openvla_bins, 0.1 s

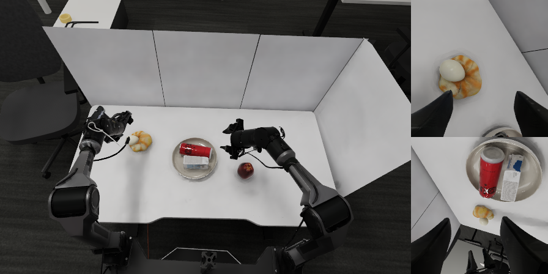R 75 12 883, -51 6 86, -18 97 -17, 52. L -328 -42 950, 5 -6 100, 62 -78 -8, 63. Camera 994, 2 -52 -85

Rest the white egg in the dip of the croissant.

128 128 128 128 128 128 134 127 128 129 128 128 128 158
